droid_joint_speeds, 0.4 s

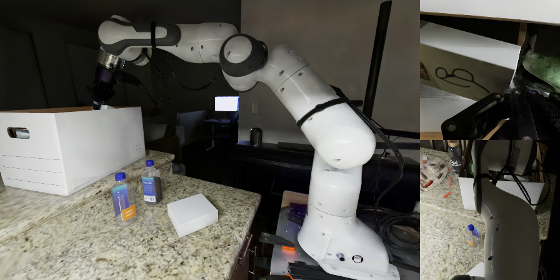R joints -8 41 25 -50 -8 114 -8, 833 106 381, 41 18 -89, -31 95 5, 0. Camera 109 525 407, 44 -87 -24, -89 -45 -2

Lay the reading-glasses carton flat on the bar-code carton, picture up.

[-0.03, -0.05, -0.02, -0.04, -0.01, 0.16, 0.11, 1.00]
